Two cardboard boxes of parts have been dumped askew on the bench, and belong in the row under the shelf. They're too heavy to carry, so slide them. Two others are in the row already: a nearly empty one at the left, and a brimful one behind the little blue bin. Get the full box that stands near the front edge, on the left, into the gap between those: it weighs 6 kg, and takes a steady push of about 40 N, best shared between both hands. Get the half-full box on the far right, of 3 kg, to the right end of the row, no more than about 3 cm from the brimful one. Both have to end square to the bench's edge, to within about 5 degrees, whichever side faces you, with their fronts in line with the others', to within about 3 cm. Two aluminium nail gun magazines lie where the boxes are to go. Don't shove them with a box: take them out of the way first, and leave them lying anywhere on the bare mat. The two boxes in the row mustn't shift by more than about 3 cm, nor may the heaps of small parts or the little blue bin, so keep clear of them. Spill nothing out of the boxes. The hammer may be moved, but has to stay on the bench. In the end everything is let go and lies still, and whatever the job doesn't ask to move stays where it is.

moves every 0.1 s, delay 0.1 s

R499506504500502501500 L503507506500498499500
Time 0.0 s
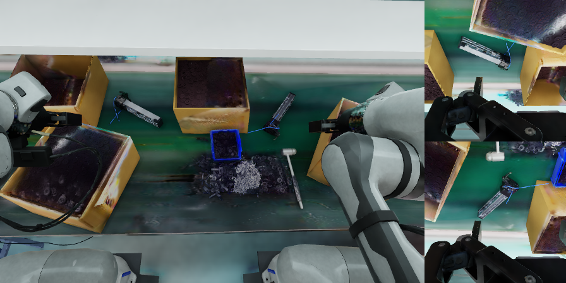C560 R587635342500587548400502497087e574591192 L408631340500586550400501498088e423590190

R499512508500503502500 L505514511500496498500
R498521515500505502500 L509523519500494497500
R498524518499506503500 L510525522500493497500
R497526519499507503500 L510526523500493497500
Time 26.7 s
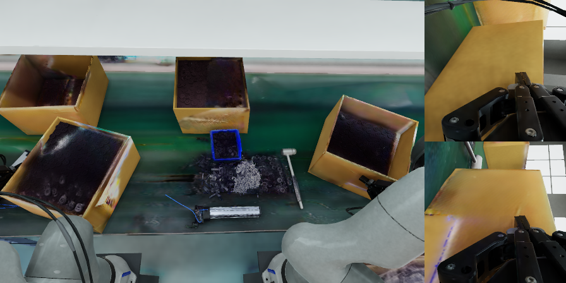C560 R645699332436512575493401511000e625592289 L343695336561525575517403519000e370583258

R519495526 L544499494500505498500
R526492535502501498500e501507508 L548499494500507497500e512491502
R518495530 L547501495500506498500e514489502
R520495530e501507509 L549501495500506498500
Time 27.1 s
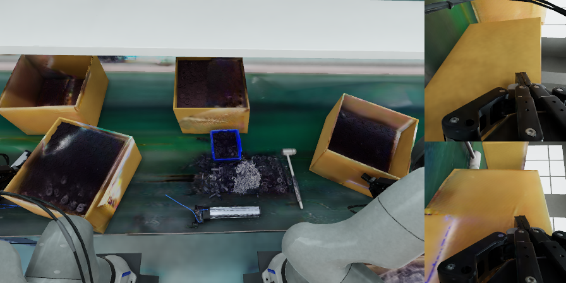C560 R647698334437512577493401509000e625592290 L340695337557526578517404520000e370583258

R518496528500497499500 L573502494500510497500e519486504
R500500500500500500500 L500500500500500500500
R500500500 L500500500500500500500
R497500498 L497502504499496502500
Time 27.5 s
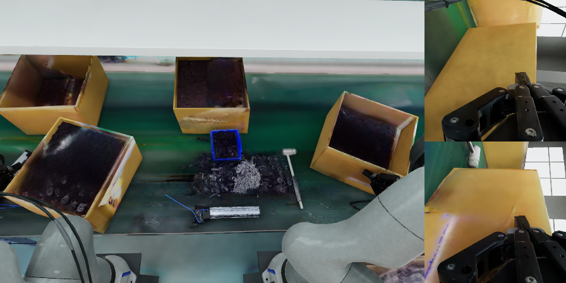C560 R649698337434513574492401511000e625593290 L343695337561523576515403518000e368584258

R497500499 L488498501
R496501497 L502499498
L503501499
hold
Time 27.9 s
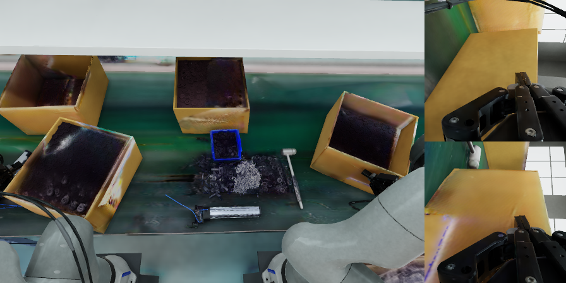C560 R648698337434514574492401511000e625592290 L340695338558524577516403518000e369584258

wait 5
R501501498 L503501497500502499500
R500503497 L507502495500504499500
R500505497501501501500 L509501496500505499500
R499506497 L508501497500505499500
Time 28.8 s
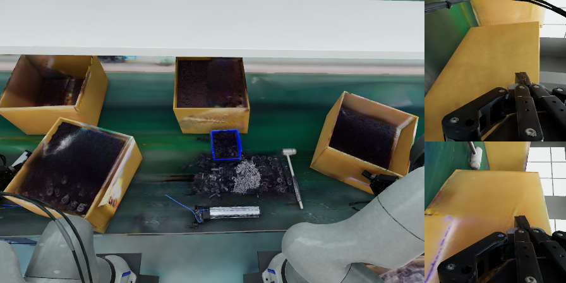C560 R648699335434514574492401511000e625592290 L343695336562524575516403518000e369584258

R501505498 L509501498500504499500
R501504500501501500500 L509502498500504499500
R503501504 L510503499
R504500505 L514504499
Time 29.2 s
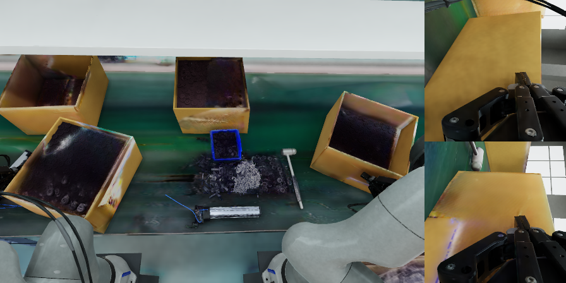C560 R648700335435513575492401510000e626594290 L345695336565524572517403518000e369584258

R505498507 L518504499
R505497507 L522503498
R504497508 L524501497499503499500
R504497508 L526499497500503498500
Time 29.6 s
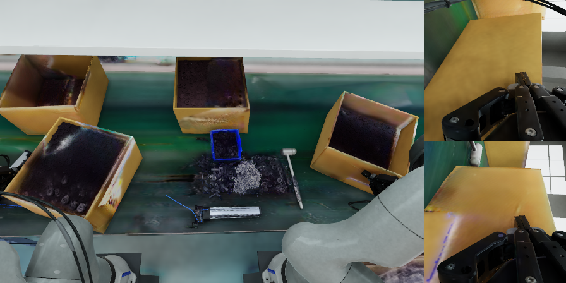C560 R649699337434513574492401510000e626594291 L345695336563526574518403519000e370583258

R505497511 L527497496500504497500
R507496514 L528496495501505497500
R508496516 L529495493501506497500
R510496518 L531495492501505496500
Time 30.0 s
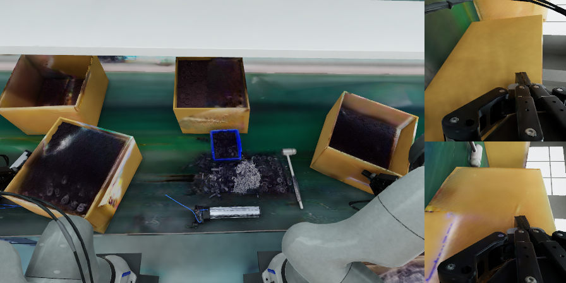C560 R649699337434513574492401511000e626594291 L345695336561527574519404519000e371582258

R512495520 L533495491501505496500
R513496520 L533495491501506496500
R515496522502502500500 L537495493501506496500e509494503
R516496523 L539495493501506496500
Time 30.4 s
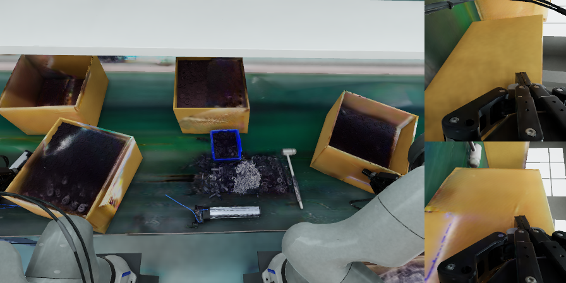C560 R648699337432513572492401511000e626594291 L346695334560527575518404520000e372581257

R521494532502502500500e503506503 L540496494502506495500
R516497528 L541495496502507495500e508495504
R517495528502502500500e503505502 L543496495502507495500
R516497527 L543495494501508496500e510493504
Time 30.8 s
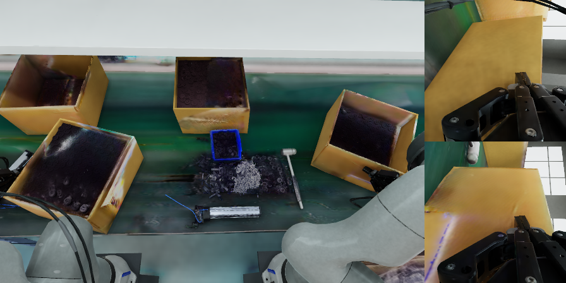C560 R650699340432513572493401511000e626595292 L346695334559527576518404520000e373580257

R518495528502503499500e503504501 L544495493501507496500
R517496526 L544495493501507495500e511493505
R524493537e504506502 L550495494502508495500e513492507
R500500500500500500500 L500500500500500500500
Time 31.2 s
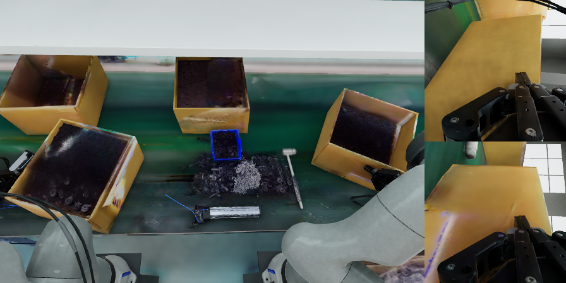C560 R653697345432513572492401510000e626595292 L341695333556529578519404522000e373580256

R500500500500500500500 L500500500500500500500
R497501492 L491503502499497503500
R497500495 L484498501
hold
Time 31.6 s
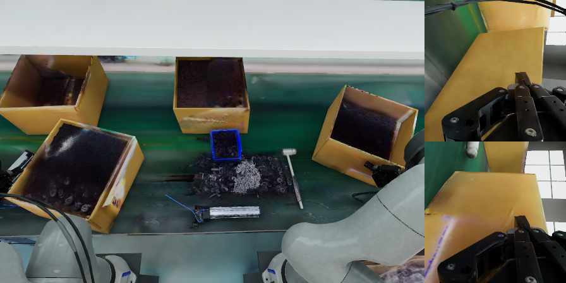C560 R652698344432513572492401510000e626595293 L341695333556529577520404522000e373580255

L501502501
hold
hold
hold
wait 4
